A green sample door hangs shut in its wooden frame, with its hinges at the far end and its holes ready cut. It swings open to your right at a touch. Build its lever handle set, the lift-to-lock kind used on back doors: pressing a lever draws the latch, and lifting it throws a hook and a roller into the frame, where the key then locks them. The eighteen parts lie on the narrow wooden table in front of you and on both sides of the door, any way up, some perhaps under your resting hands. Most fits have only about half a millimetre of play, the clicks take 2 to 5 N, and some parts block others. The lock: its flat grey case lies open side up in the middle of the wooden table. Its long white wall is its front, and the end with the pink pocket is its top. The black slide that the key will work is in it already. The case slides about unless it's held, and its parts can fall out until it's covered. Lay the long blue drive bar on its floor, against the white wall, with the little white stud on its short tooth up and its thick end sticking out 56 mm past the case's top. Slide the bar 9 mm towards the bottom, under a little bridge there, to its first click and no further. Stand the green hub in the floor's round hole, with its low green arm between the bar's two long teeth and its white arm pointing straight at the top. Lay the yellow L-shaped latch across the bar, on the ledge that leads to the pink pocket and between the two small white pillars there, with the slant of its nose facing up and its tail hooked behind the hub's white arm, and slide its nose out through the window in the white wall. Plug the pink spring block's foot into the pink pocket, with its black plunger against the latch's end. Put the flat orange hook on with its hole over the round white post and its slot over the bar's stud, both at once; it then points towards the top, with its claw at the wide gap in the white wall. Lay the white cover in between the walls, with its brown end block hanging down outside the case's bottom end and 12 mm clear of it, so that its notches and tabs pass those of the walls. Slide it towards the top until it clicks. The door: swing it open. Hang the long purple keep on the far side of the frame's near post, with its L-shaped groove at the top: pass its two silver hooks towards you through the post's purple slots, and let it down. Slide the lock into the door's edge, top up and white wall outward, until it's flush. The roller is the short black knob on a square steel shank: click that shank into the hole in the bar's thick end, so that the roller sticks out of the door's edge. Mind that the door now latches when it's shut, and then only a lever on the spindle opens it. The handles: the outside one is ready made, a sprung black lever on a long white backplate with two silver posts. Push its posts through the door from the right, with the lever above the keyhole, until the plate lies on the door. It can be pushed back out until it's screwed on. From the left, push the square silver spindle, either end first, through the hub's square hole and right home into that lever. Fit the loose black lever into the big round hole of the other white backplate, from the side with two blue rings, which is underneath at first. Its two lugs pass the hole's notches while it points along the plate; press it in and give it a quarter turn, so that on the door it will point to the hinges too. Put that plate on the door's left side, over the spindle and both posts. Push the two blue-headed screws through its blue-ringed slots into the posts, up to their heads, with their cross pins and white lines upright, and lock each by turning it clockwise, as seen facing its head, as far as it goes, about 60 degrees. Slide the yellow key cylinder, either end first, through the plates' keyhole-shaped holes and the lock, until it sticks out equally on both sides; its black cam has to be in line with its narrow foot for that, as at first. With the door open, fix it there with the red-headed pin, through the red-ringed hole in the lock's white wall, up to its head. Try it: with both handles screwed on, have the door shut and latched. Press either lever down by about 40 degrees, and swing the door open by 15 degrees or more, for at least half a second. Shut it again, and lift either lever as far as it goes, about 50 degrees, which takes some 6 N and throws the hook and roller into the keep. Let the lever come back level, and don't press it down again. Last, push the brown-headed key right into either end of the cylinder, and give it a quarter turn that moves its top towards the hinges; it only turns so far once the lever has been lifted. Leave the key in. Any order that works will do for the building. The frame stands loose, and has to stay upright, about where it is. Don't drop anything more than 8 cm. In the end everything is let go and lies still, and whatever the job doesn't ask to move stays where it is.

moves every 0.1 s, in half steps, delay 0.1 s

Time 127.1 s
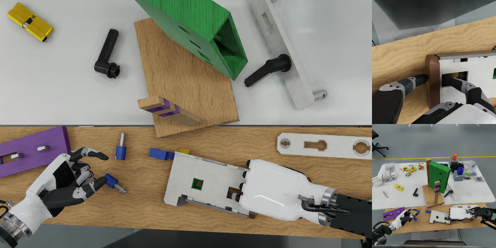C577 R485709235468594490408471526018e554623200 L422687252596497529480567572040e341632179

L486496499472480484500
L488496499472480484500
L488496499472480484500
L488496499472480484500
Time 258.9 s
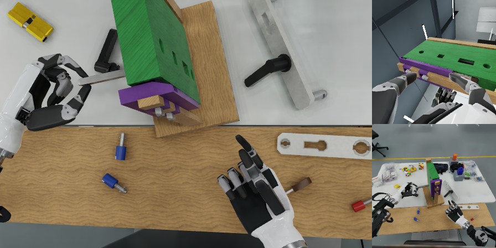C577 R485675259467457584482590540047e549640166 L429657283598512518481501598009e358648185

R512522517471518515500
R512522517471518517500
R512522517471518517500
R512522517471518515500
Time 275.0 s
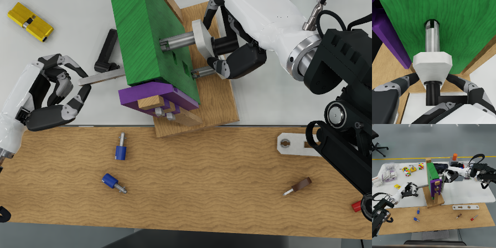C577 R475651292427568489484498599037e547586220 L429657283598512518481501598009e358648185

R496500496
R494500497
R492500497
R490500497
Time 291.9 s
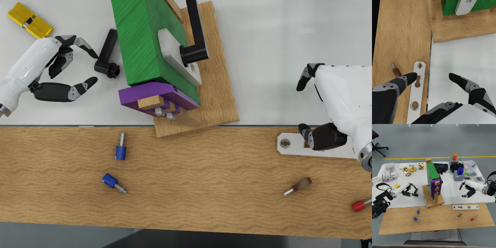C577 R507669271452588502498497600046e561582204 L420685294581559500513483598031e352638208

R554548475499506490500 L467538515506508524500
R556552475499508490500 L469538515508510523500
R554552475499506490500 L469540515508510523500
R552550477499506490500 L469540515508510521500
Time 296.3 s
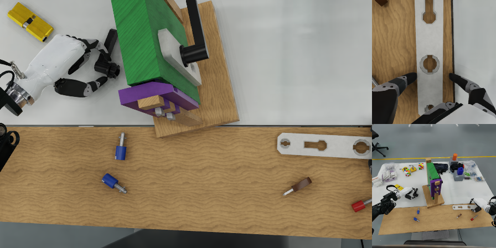C577 R536709259473596508508494599046e563610195 L417709298562578498528480594030e365640219

R502492496 L502504500500500500495
R504490498 L500502500500500500481
R504488496498500498500 L500502498500500502480
R502490496 L500502498500500502483
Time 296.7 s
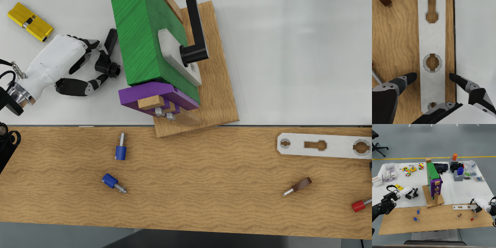C577 R536708258474596507508495600046e564609194 L418709298562578498528480594023e365641219

R500492502e505502486 L498502498500500500483
Re505506486 L498502500500500500483
R503506490 L498500500
R501502494
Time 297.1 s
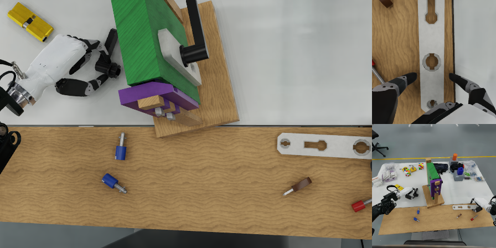C577 R536707258474596507508495600046e565609193 L418709298562578498528480594023e365641219

hold
R500496504
hold
hold
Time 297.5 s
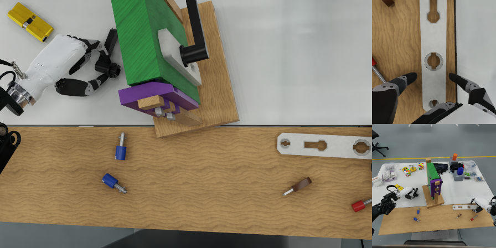C577 R536707258474596507508495600047e565609192 L417709298562578498528480594023e365641219

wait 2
Re504518474
Re505534449
R506518475e501542440
R504520474e496548436
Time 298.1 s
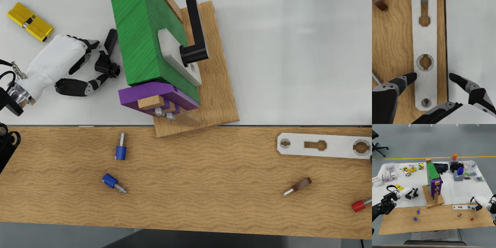C577 R535704262473596511509491599047e565613186 L417709298562578498528480594023e365641219

R505526467492498497500e490552435
R508534457489498495500e484556429
R514532459489498495500e475560428
R517526466491500495500
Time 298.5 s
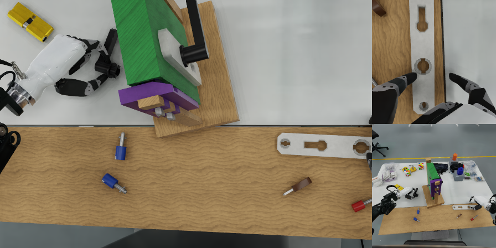C577 R533706260471595509507493600047e564620178 L417709298562578498528480594023e365641219

R523508486495502494500
R518500496e487528463
R512496501e487526469
R506502495
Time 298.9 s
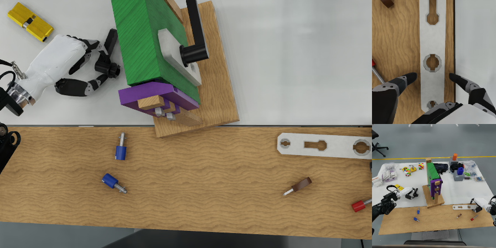C577 R535708257473596506507496600047e562623175 L417709298562578498528480594023e365641219

R509492507
R509490511
R504496504
hold
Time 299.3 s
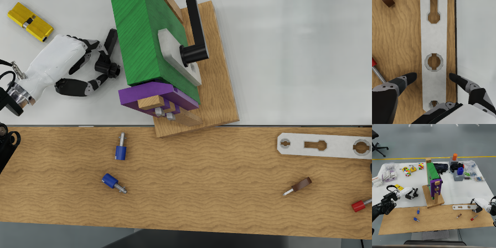C577 R536707258474596507508495600047e562624173 L417709298562578498528480594023e365641219

hold
hold
hold
hold
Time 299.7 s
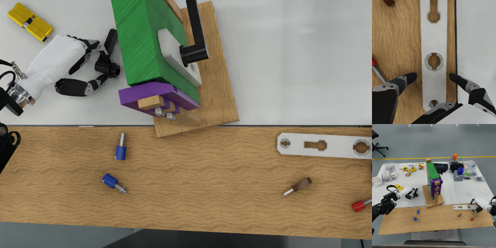C577 R536707258474596507508495600047e561625173 L417709298562578498528480594023e365641219

R500506502
R498512502
R500512502
R498510502
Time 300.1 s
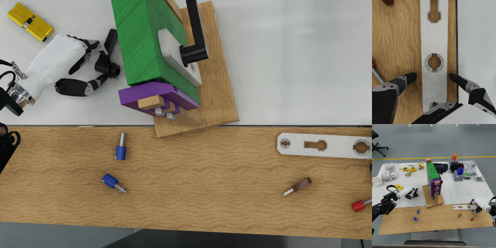C577 R536709258474596507508495600047e561626173 L417709298562578498528480594023e365641219

R498510504
R498512504502498500500
R500508504
R502504502500500500486
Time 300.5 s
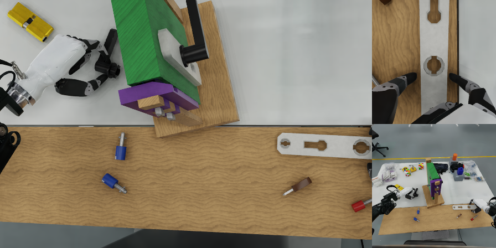C577 R535711258473596507507494600047e560627174 L417709298562578498528480594023e365641219

R502500502500500500486
R502500502500500500460
R502500502500502500464
R502500502500502500468
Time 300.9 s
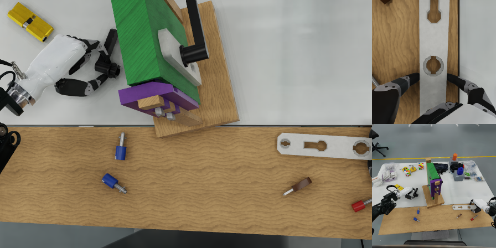C577 R535711258473596507507495600037e560627174 L417709298562578498528480594023e365641219

R500500500502500500468
R500500500502500500468
hold
hold
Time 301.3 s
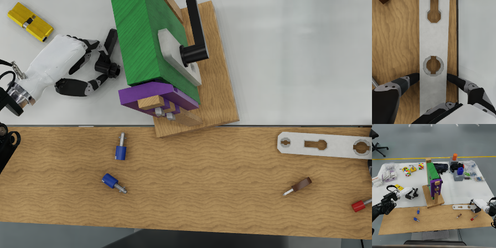C577 R535711258473596508507494600037e560626173 L417709298562578498528480594022e365641219

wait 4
R498470500
R494440499500498500490
R496450500
R477466494504492502490
R451466490509486505490
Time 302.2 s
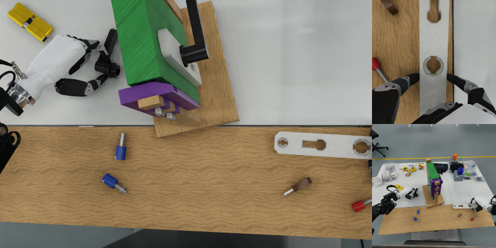C577 R532702258472596508505493600037e563623172 L417709298562578498528480594022e365640219

R441462491511484505490
R441466489509484505490 L502480496
R439468490509484505490 L501458494498500498490
R435468490511484505490 L503444494498502496490
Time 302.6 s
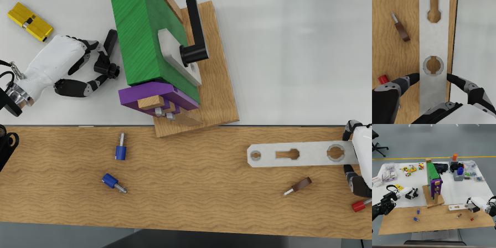C577 R520695256468594511494486599037e563622170 L417706297562578497528481594022e362640217

R459480494506490503490 L502464498
R459480494507490505490 L508472479495504490490
R445472491509486507490 L514468459488506483490
R433468488511482507490 L516462450488508481490
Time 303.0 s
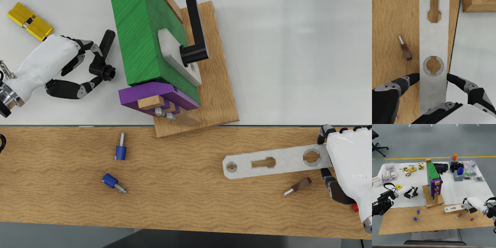C577 R510690254463592514486480597037e563622170 L419698293567574491530484594022e356638215

R457480494506488503490 L509476471493506489490
R457478494507490505490 L509480469493506487490
R443472493509486505490 L514470457488508481490
R431466492511482507490 L515468448486508479490
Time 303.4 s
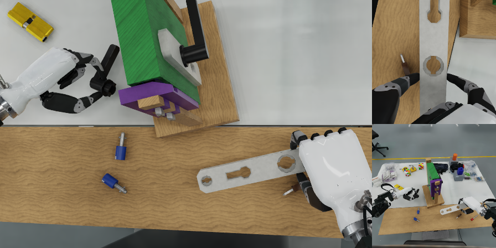C577 R500686252460590515477474594037e563623170 L422693284574565482533488594022e352637211

R457476496507490505490 L509480471493504489490
R457476496507490505490 L509482469493506489490
R443472493511486505490 L514470457488508481490
R429464492513482507490 L517468448486508479490
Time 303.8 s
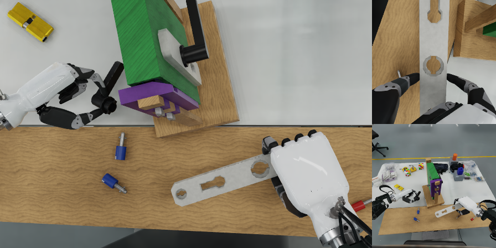C577 R489681251455588516470468590037e562624171 L424688276580554474537491593022e350636208

R455474496507490505490 L509482471493504489490
R457474496507490505490 L509480469493506489490
R443472493509484505490 L514470457488508481490
R431464492511482507490 L517468448486508479490
